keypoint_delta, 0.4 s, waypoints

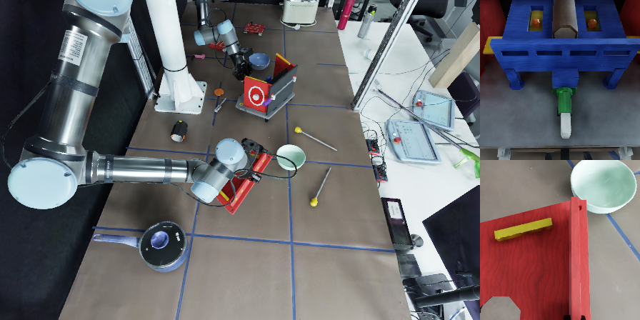R 45 876 524, 23 93 28, 83 -4 -55, 9. L 53 941 1189, 41 84 -36, -66 0 -75, 31. Camera 1024, 1 82 57, 100 -1 0

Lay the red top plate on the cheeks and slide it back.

R494474538526484523510486532 L498453490483486466517488482
